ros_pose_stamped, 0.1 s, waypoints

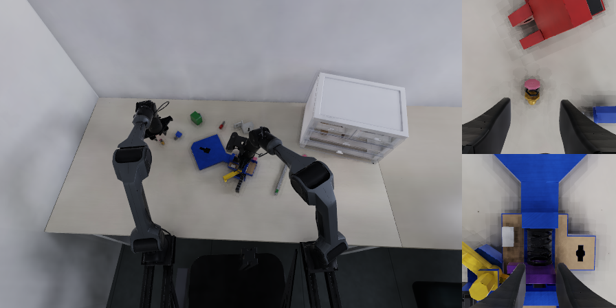R 367 -11 66, 9 24 -97, 94 -35 0, 24. L 471 370 63, 9 8 -99, 69 -72 1, 39. Camera -93 13 992, 46 2 -89, 3 -100 -1
right_pose: {position: {x: 0.3672, y: -0.0110, z: 0.0658}, orientation: {x: -0.815, y: -0.564, z: -0.107, w: 0.075}}
right_gripper: {position: 0.0236}
left_pose: {position: {x: 0.4715, y: 0.3700, z: 0.0627}, orientation: {x: -0.926, y: -0.373, z: -0.056, w: 0.018}}
left_gripper: {position: 0.0386}

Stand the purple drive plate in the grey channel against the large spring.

right_pose: {position: {x: 0.3663, y: -0.0135, z: 0.0528}, orientation: {x: -0.814, y: -0.566, z: -0.104, w: 0.074}}
right_gripper: {position: 0.0116}
left_pose: {position: {x: 0.4717, y: 0.3700, z: 0.0624}, orientation: {x: -0.927, y: -0.371, z: -0.053, w: 0.018}}
left_gripper: {position: 0.0395}
